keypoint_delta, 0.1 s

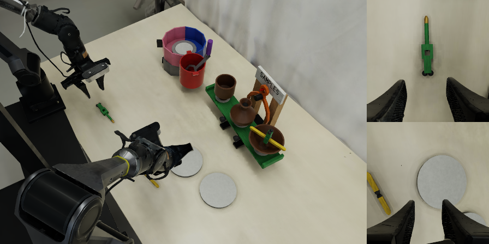R -37 771 401, 17 90 39, 90 -31 31, 31. L -291 788 673, 15 98 -16, -74 1 -67, 46. Camera 870, 1 82 57, 100 -1 0

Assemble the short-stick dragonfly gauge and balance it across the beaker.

R496498497473509460476518483 L502511497500499500495501492
